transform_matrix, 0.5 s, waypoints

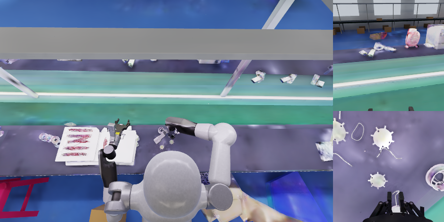R 406 -33 51, 0 0 -100, 81 58 0, 14. L 467 321 228, 95 -13 -28, -13 -99 0, 69. Camera 54 23 1224, 45 -2 -89, 0 -100 2
right matrix: -0.585 0.811 -0.002 0.406 0.811 0.585 0.003 -0.033 0.003 0.000 -1.000 0.051; gripper: 0.014
left matrix: 0.281 -0.132 0.951 0.467 -0.040 -0.991 -0.126 0.321 0.959 -0.003 -0.284 0.228; gripper: 0.069

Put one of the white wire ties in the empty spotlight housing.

right matrix: -0.683 0.731 0.003 0.445 0.731 0.683 0.002 -0.079 -0.001 0.004 -1.000 0.050; gripper: 0.011
